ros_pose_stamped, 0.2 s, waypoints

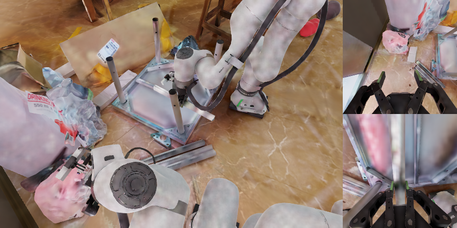R 301 -127 141, -2 -2 -100, -19 -98 2, 32. L 351 440 412, 50 0 -87, 0 -100 0, 85. Camera 100 490 1024, 22 -50 -84, -92 -40 0
right_pose: {position: {x: 0.3008, y: -0.1272, z: 0.1415}, orientation: {x: 0.995, y: -0.094, z: -0.010, w: 0.010}}
right_gripper: {position: 0.0321}
left_pose: {position: {x: 0.3507, y: 0.4405, z: 0.4122}, orientation: {x: 0.966, y: 0.003, z: 0.257, w: 0.001}}
left_gripper: {position: 0.0850}

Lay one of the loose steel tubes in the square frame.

right_pose: {position: {x: 0.3550, y: -0.1156, z: 0.1332}, orientation: {x: 0.997, y: -0.079, z: -0.014, w: 0.012}}
right_gripper: {position: 0.0000}
